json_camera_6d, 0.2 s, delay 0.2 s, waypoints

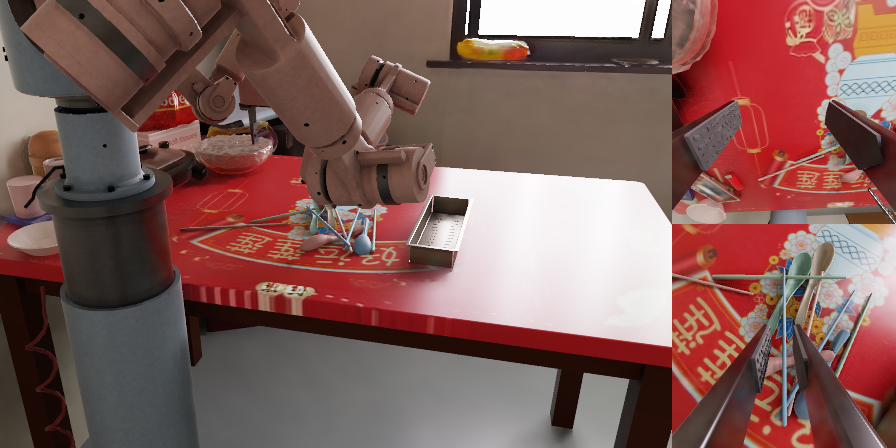R -18 -46 1191, -22 60 77, 92 -14 37, 20. L -154 -203 1423, 1 91 42, 95 13 -30, 82. Camera 493, 0 -92 -38
{"right": {"position": [-0.018, -0.046, 1.191], "rotation": [-0.330, -0.789, 0.518, 0.918, -0.139, 0.373], "gripper": 0.020}, "left": {"position": [-0.154, -0.203, 1.423], "rotation": [0.324, -0.401, 0.857, 0.946, 0.126, -0.299], "gripper": 0.082}}

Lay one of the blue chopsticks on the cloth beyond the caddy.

{"right": {"position": [-0.013, -0.024, 1.199], "rotation": [-0.348, -0.785, 0.512, 0.914, -0.163, 0.371], "gripper": 0.018}, "left": {"position": [-0.155, -0.204, 1.423], "rotation": [0.323, -0.402, 0.857, 0.946, 0.126, -0.298], "gripper": 0.082}}
